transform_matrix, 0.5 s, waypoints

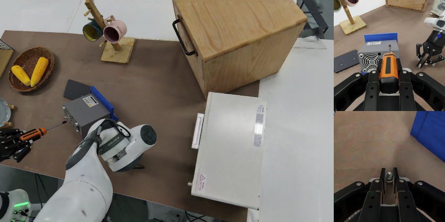R 339 -120 24, -15 69 -70, 98 22 1, 14. L 322 59 271, 70 -48 -53, -59 -80 -6, 26. Camera 254 -572 924, 31 24 -92, 20 -96 -18
right matrix: -0.160 0.976 -0.147 0.339 0.686 0.217 0.694 -0.120 0.709 0.011 -0.705 0.024; gripper: 0.014
left matrix: 0.397 -0.594 0.700 0.322 -0.359 -0.802 -0.477 0.059 0.844 -0.062 -0.532 0.271; gripper: 0.026

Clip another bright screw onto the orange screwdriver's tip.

right matrix: 0.393 0.892 -0.225 0.354 0.622 -0.078 0.779 -0.112 0.677 -0.446 -0.585 0.101; gripper: 0.000
left matrix: 0.398 -0.594 0.700 0.322 -0.359 -0.802 -0.477 0.060 0.845 -0.062 -0.532 0.271; gripper: 0.000
